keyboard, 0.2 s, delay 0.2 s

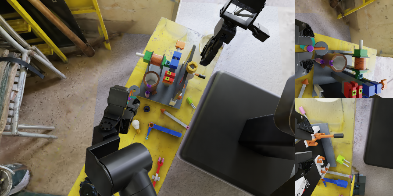R 217 764 305, -33 84 -43, -25 -51 -82, 24. L -65 719 137, 16 79 59, 96 0 -27, 13. Camera 913, 0 98 20, 100 0 0

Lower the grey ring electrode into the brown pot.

R> a4 r5 w9 k5 j1 L> d26 r5 w20 e2 x13
